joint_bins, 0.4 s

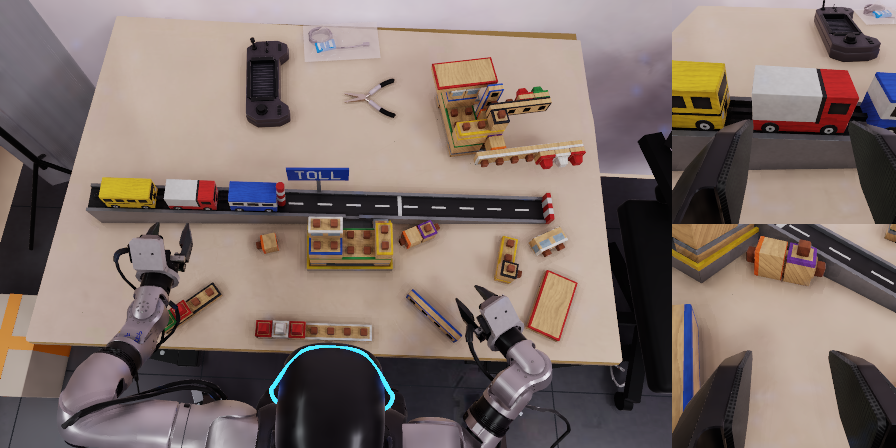R joints -5 -18 -45 -21 -10 27 81, 252 -244 74, 76 48 -43, 58 -81 12, 40. L joints -25 103 -56 -13 -98 -31 11, 331 308 144, 97 2 -26, 2 -100 0, 51. Camera 49 -6 985, 34 2 -94, 6 -100 0

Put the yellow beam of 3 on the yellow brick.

152 113 145 122 151 130 125 124 128 128 128 128 128 128 128 160
